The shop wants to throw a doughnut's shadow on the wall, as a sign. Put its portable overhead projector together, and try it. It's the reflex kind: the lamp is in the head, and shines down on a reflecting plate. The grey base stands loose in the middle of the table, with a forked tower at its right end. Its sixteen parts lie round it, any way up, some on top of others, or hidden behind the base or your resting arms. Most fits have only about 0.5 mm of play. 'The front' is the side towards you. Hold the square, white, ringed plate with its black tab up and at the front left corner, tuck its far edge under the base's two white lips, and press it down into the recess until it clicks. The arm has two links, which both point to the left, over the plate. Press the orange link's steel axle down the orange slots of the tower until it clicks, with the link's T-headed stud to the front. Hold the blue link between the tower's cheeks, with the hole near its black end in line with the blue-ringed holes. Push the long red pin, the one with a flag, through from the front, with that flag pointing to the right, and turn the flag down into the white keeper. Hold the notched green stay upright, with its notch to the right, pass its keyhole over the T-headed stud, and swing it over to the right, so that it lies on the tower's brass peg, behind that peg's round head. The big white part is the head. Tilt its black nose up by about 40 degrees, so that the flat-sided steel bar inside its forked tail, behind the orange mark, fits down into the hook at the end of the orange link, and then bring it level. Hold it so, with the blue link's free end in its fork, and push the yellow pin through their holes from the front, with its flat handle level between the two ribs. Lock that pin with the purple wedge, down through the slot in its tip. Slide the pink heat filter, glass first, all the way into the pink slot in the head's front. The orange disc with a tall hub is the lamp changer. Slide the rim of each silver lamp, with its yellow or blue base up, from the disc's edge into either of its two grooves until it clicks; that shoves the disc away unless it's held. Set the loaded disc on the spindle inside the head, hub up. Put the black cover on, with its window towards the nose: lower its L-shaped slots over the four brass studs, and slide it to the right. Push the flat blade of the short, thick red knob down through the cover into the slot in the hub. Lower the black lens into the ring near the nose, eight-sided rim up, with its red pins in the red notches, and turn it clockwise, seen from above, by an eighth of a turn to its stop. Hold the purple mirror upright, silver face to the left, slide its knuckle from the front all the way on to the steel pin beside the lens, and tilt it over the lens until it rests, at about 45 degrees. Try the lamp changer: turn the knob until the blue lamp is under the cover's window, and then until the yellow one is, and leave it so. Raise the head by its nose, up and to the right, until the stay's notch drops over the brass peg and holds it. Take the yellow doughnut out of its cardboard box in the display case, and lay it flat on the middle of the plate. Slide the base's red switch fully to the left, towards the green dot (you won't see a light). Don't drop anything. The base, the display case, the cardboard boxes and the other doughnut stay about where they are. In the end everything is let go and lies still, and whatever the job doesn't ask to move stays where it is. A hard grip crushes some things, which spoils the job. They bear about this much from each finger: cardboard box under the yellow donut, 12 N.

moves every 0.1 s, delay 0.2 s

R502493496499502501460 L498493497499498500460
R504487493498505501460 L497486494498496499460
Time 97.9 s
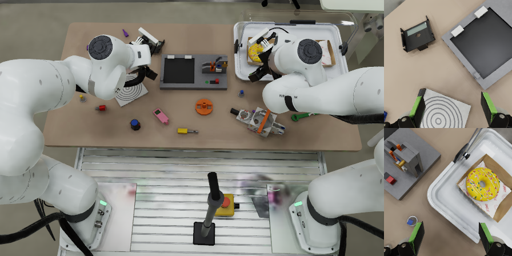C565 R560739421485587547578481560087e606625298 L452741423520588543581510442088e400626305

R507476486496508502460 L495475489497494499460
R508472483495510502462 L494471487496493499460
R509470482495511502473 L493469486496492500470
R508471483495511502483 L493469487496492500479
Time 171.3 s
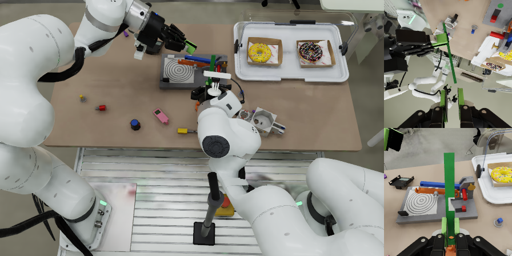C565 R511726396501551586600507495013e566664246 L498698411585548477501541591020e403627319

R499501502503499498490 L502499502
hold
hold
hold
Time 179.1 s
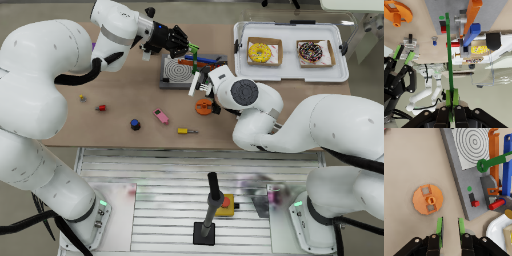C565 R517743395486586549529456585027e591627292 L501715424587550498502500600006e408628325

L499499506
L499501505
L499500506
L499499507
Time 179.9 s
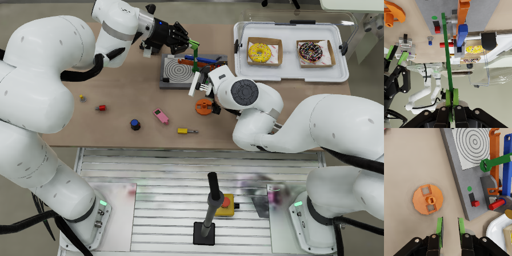C565 R518743395486586549529456585027e591627292 L501715428587549498503500600006e410630328

L498499503
L498500503
hold
L501501497
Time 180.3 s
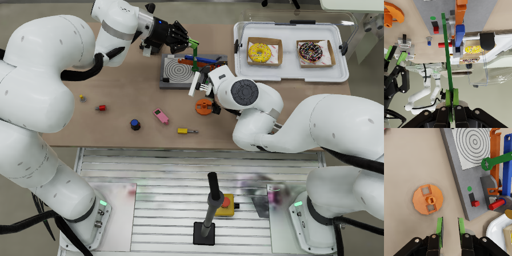C565 R518743395486586549529456585027e591627292 L500714430587549499502499600006e410630328

L500500498
hold
hold
hold
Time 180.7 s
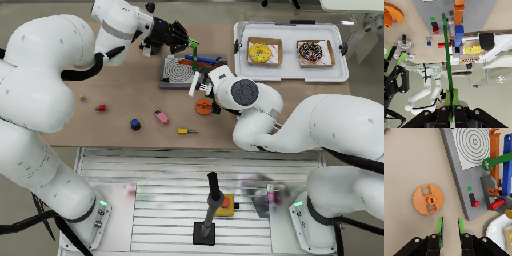C565 R518743395486586549529456585027e591627292 L500715429587550498502500600006e410630328

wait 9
L500500501
L500500502
hold
hold
hold
hold
L501500498
L501500495
L500500493
L500500493
L500500494
L501500494
L500500493
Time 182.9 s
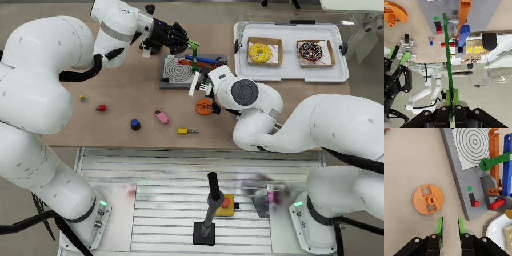C565 R518743395486586549529456585027e591627292 L500715427587549498503500600006e409629327

L500500493
L500500493
L501500494
L501500496
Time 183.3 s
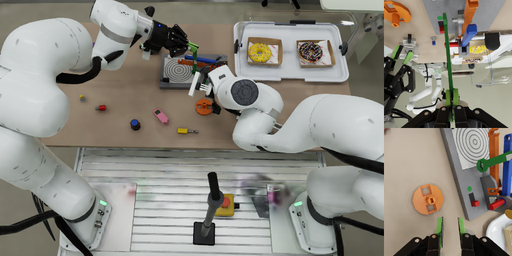C565 R518743395486586549529456585027e591627292 L500715425587550498503500600006e409629326

hold
hold
hold
hold
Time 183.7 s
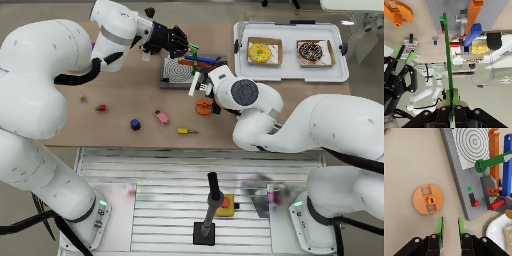C565 R518743395486586549529456585027e591627292 L500715424587550498503500600006e408628325

hold
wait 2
L500500502502500500494
L499500505504500500494
L500500506
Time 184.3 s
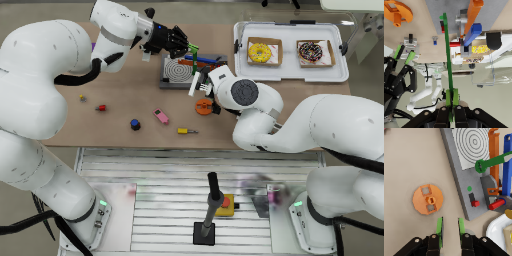C565 R518743395486586549529456585027e591627292 L500715424587550498502499600006e408628325

L500500505
L500500506
L500500507
L500500507
